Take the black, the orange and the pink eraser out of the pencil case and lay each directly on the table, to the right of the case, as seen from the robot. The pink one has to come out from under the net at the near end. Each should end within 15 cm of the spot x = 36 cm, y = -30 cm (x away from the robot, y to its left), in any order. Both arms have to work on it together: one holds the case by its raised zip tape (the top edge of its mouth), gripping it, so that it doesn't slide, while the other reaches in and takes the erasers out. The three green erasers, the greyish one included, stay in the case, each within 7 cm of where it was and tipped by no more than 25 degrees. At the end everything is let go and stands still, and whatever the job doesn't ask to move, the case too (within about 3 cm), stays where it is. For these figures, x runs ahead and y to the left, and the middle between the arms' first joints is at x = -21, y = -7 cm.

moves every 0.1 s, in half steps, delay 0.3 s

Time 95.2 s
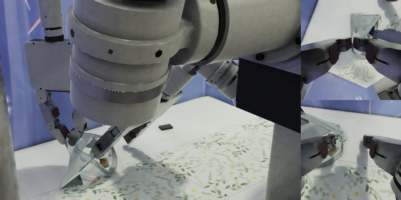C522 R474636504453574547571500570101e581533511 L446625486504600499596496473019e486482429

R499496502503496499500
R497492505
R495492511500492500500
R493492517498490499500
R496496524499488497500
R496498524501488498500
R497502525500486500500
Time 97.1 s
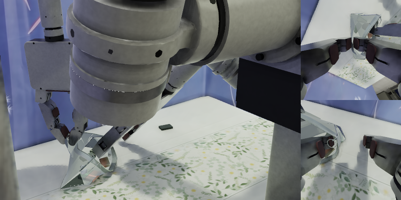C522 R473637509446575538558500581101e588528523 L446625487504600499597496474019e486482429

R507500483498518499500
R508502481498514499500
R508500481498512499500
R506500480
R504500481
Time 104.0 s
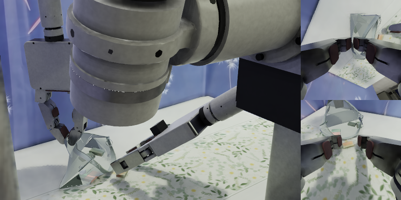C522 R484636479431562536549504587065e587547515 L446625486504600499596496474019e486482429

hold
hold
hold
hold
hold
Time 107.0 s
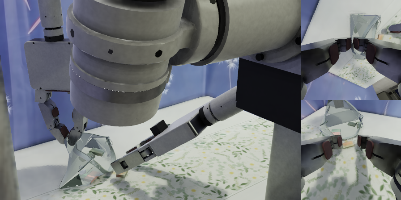C522 R484636479431562536549504587065e587547515 L445625486504600499597496474019e486482429

hold
hold
hold
hold
hold
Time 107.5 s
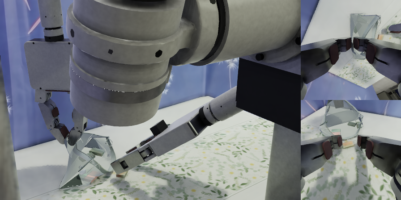C522 R484636479431562536549504587065e587547515 L445625486504600499597496474019e486482429

hold
hold
hold
hold
hold
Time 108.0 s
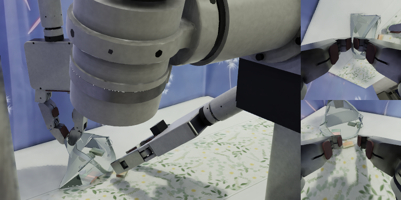C522 R484636479431562536549504587065e587547515 L445625486504600499597496474019e486482429

hold
hold
hold
hold
R498502499500494500500
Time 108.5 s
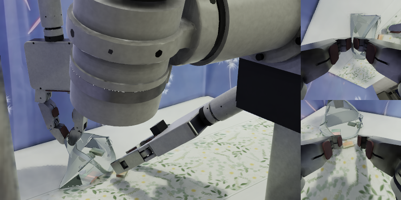C522 R484636479431562536549504587065e587547515 L445625486504600499597496474019e486482429

R497502498499488502500
R496504502502482501500
R494506498502476501500e537494552
R494506501500476500500e542492555
R498512503501478498495
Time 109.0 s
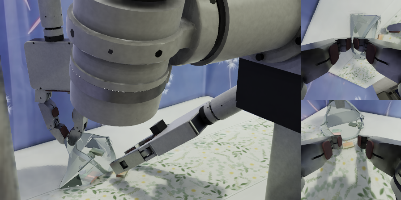C522 R483636479428561532545505589065e589546519 L445625486504600499597496474019e486482429

R497510505501486498495
R500514507
R501510503
R500506500
R500506500
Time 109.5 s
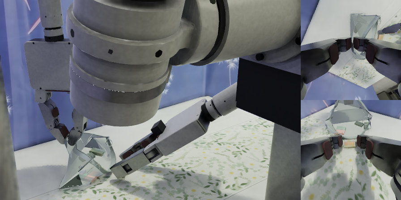C522 R482638478424562519528505596060e597543529 L445625486504600499597496474019e486482429

R500506500
R500504500500500500494
R499502502500500500495
R499502502500500500494
hold
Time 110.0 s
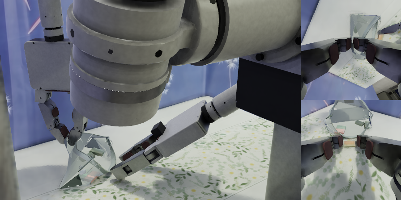C522 R482639478423562519527504596056e597543529 L445625486504600499597496474019e486482429

R498502499
R498502499500500500495e506512502
R500502500499500502495e508510503
hold
R501500503500500500505
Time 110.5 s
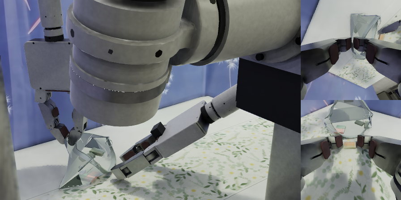C522 R481639478423561519527504596044e597544529 L445625486504600499597496474019e486482429

hold
hold
hold
hold
hold
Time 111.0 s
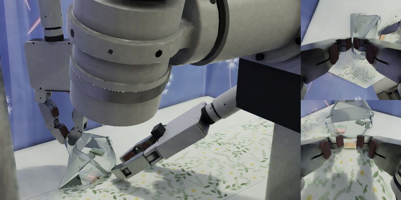C522 R482640477423561518527505596039e598545529 L445625486504600499597496474019e486482429

R500500500
R500498500
R500496500
hold
R500496500
R503492499
R503488499
R508484498
R511480498
R506488499
R502496501
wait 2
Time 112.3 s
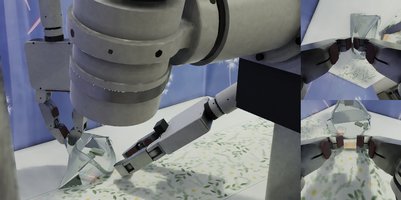C522 R483636477423561519527505596039e598543530 L445625486504600499597496474019e486482429

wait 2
R508496498500502500500
R518492495500504500500
R535488502498512499500
R548486511498518499500
R551494542498526496500
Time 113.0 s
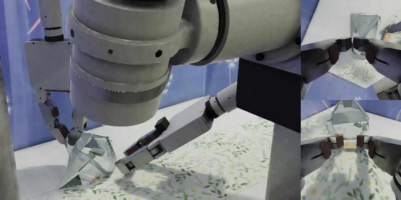C522 R484635478423561520529504596039e598543530 L445625486504600499597496474019e486482429

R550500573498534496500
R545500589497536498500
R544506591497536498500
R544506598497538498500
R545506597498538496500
